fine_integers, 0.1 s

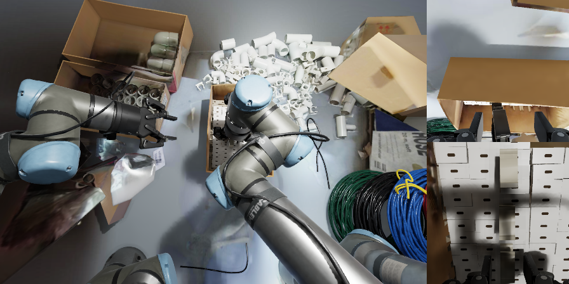R 446 -68 82, -11 1 -99, -7 -100 0, 37. L 466 120 182, 0 -70 -71, 100 0 0, 56. Camera 330 5 730, 17 -1 -99, -1 -100 1
44633,-6783,8158,-31252,1141,1801,3688,46565,11972,18231,17674,17631,-7287,5641

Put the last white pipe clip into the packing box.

44634,-6781,8654,-31254,1138,1794,3989,46565,11968,18243,17683,17645,-7289,5610
